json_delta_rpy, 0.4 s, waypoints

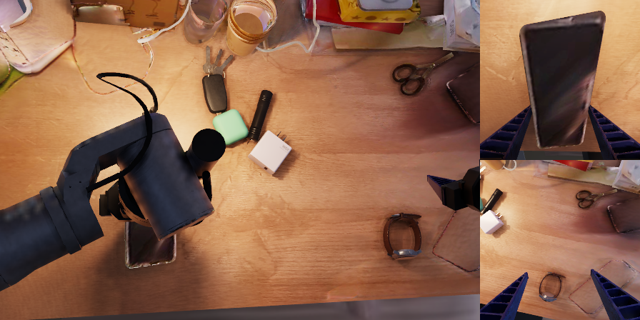R 295 -272 188, 41 11 -91, 26 -97 0, 89. L 261 163 41, 2 0 -100, 1 -100 0, 78. Camera 173 187 871, 19 -19 -96, -4 -98 19

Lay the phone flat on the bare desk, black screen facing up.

{"right": {"position": {"x": 0.0, "y": 0.1, "z": -0.2}, "rotation": {"roll": 0.0, "pitch": 0.1, "yaw": -0.1}, "grip": 0.87}, "left": {"position": {"x": -2.9, "y": 1.0, "z": -12.4}, "rotation": {"roll": 0.1, "pitch": 0.7, "yaw": -0.4}, "grip": 0.51}}
